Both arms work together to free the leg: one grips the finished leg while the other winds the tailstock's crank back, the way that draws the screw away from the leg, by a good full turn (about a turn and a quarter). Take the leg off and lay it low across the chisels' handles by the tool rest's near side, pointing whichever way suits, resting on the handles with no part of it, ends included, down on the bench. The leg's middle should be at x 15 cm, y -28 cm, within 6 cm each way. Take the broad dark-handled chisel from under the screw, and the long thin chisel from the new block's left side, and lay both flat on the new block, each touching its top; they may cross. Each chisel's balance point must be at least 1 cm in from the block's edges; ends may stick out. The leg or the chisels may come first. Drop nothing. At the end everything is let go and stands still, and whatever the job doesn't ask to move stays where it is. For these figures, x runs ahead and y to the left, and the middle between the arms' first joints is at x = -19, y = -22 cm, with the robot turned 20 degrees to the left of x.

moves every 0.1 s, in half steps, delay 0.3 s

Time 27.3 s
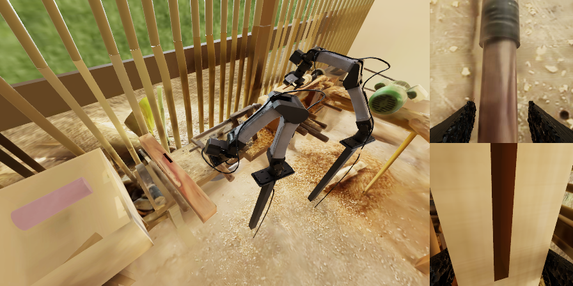C544 R627637531479595522438469572076 L502676401469583546582499557052

hold
hold
R497498495 L500500500502500500460
R493494493 L500500500502500500460
R495476493505500505490 L500500500500500500467
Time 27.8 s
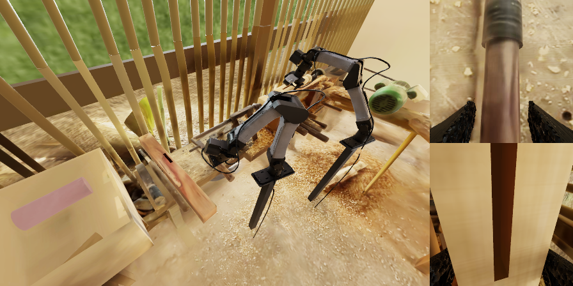C544 R627637531479595522438469572076 L501676401468583546582499558052

R495456491511500510490 L502500500502500500467
R499440492516498513490 L502500500502500500467
R501424492520498515490
R506404491523498520490 L505484497
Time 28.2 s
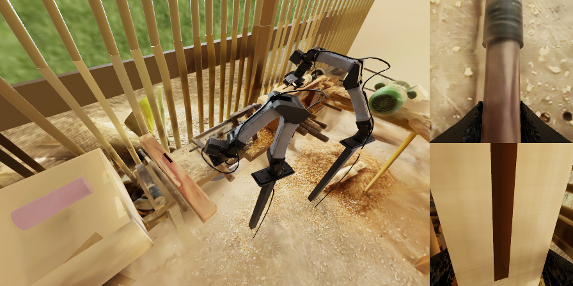C544 R627637531479595523439469572076 L501676401468583546582500558033

R505388493527496523490 L510470491
R511368486532496528490 L523442473
R520344479537496531490 L534414457
R518346479536496528490 L524420467
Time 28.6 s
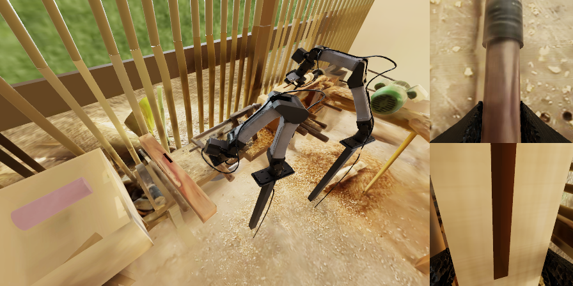C544 R627634529476594525440465572076 L501676401468583546582500558033

R513358486532496526490 L510438489503508507490
R511412482520492515490 L516440490504510503490
R517476470504490503490 L524426476504508503490
R519508469495490493490 L521412469505506507490
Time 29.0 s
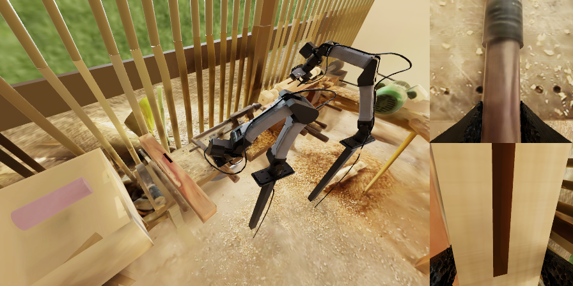C544 R632620526470589535445454569075 L505670394467584543579500561033

R534512457493490493490 L513412462505510509490
R543498450495490495490 L511422459505514505490
R545490449499486496490 L511432459506514503490
R552492446499482492490 L502448452506518501490
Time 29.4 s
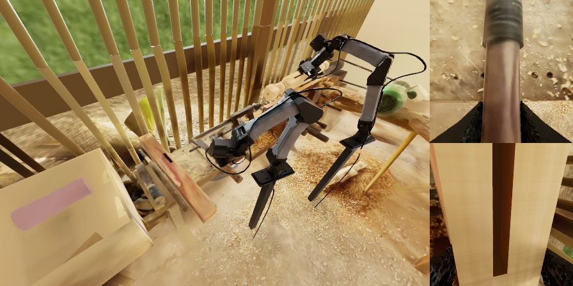C544 R638613521469588537447452570075 L507663389467584543579500561033

R554506442496480487490 L493462444508522499490
R549518447492480487490 L486470439508524499490
R540532454490482486490 L482468438508524501490
R532540465492482488490 L482466440508526503490
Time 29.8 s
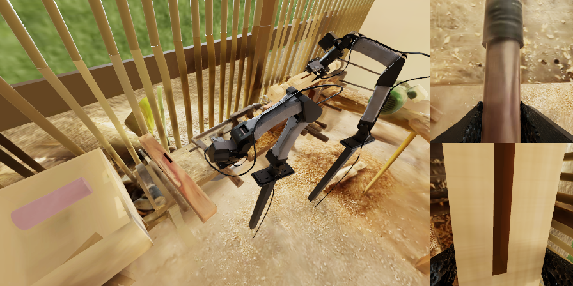C544 R647609512470588536449453572075 L506656379467584543581502559033

R527546470492484488490 L481464442510526504490
R518560479494484489490 L482468440510524502490
R510574488494484489490 L483470442510524500490
R505584493494484487490 L483470446512522500490
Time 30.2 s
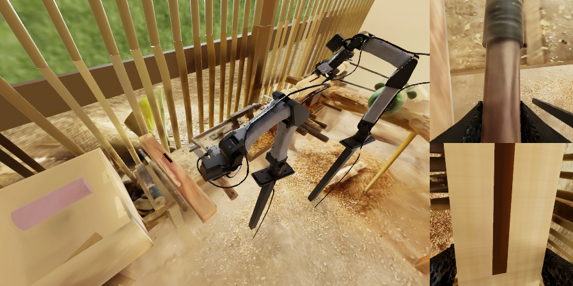C544 R655610504473591531446459574074 L500656365471585544585502553033

R491588507497486491490 L480474452512518498490
R484594511501484494490 L477478456512514498490
R486596510499484492490 L481480468513510496490
R491608507496484487490 L479484468513506496490
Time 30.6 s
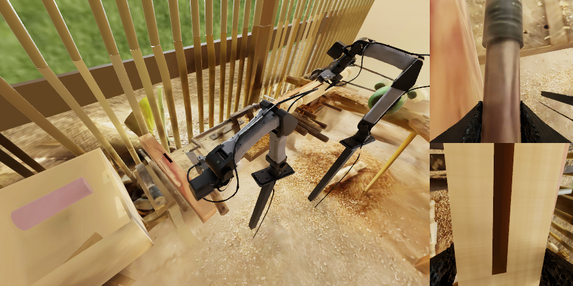C544 R661619499478594526445466576074 L493655351473585546589504546033

R493608505496482485490 L479484470513504494490
R495604503496482485490 L477486470513504494490
R498580500496480485490 L492484487513502494490
R498572498496480485490 L511480506513502492490
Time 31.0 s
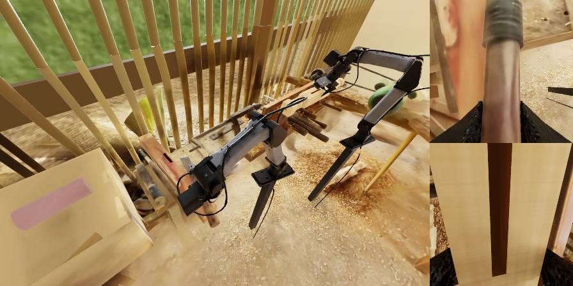C544 R660629499477594525447466578074 L486656342474585547591505542033

R498570498496480485490 L523476518513502492490
R501574496497480483490 L519474517513502494490
R503572494495480483490 L518474515511502496490
R503568492495480483490 L516474513511502496490
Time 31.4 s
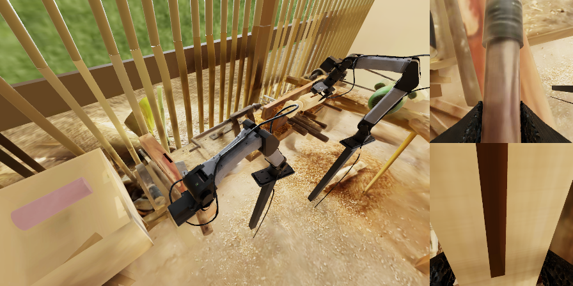C544 R660637500478594525447467578073 L481658337475584547591504542033

R503566492495478483490 L516478513511500496490
R506568491495478481490 L514484514511500496490
R506568489493478481490 L514492514509500495490
R508568489493480481490 L508496512507500495490
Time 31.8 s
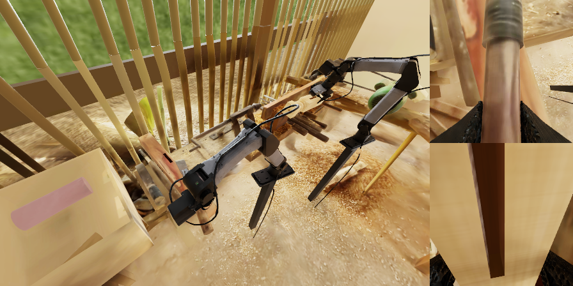C544 R659641500478594525448467578073 L482656337475584548591504541033

R506564489493480481490 L503498507
R506560489493478481490
R508556489493478481490
R506556489493478481490
